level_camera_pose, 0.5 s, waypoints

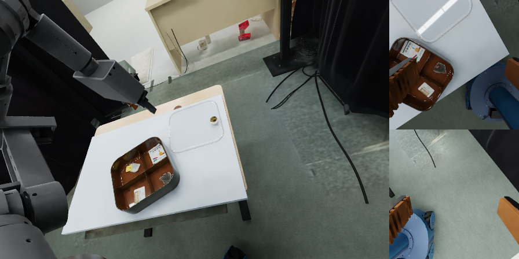R 480 199 -214, 24 89 40, 85 1 -53, 68. L -254 289 341, 12 98 13, 86 -4 -50, 68. Base. Head 38 59. Camera 644, -28 75 60, 94 35 0
R620550197524589540585501447068 L436572335512598513586496450068 B500500500 E500500

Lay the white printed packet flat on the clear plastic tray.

R620550196 B525499473
